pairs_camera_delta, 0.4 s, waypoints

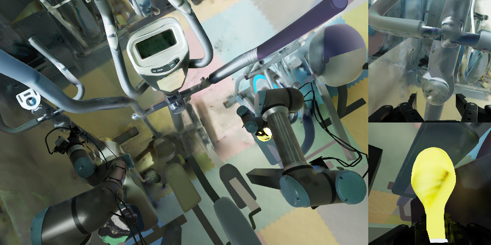R 594 74 1707, 72 49 49, 50 -86 12, 30. L -588 50 1193, -58 -46 67, 68 -73 8, 68. Camera 2074, 0 -18 -98

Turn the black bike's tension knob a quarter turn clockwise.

R: position x=+2 y=+4 z=+26 rotation rx=+0.1 ry=+0.1 rz=+0.2 grip=-30 | L: rotation rx=+0.0 ry=+0.1 rz=-0.2 grip=+1
